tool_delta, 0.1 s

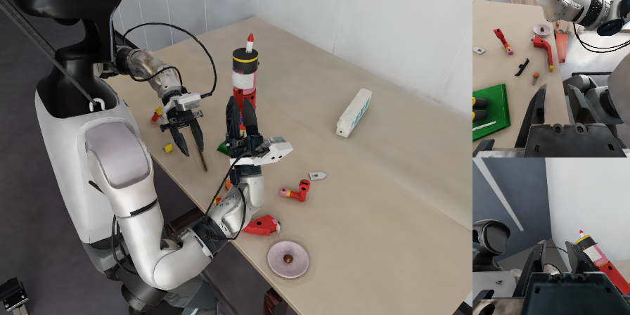R 6 370 537, -12 -75 65, 70 40 59, 32. L -95 528 588, 40 59 -70, -83 -8 -55, 31. Camera 624, 0 69 73, 100 0 0

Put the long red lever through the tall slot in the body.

R500499502501500501501 L499498537506505503501
